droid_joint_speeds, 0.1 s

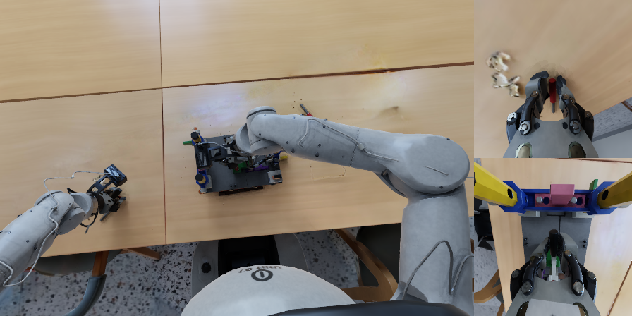R joints 7 -73 -21 -84 -8 -26 42, 398 66 144, -5 48 -88, 100 8 -2, 15. L joints -9 -14 51 -91 24 -20 -20, 317 450 15, 18 -18 -97, -70 -72 1, 14. Camera 238 32 909, 20 -2 -98, -9 -100 0

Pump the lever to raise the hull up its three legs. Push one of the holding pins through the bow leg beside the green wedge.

[-0.08, 0.07, 0.18, -0.04, -0.05, -0.02, 0.17, 1.00, 0.00, 0.00, 0.00, 0.00, 0.00, 0.00, 0.00, 1.00]
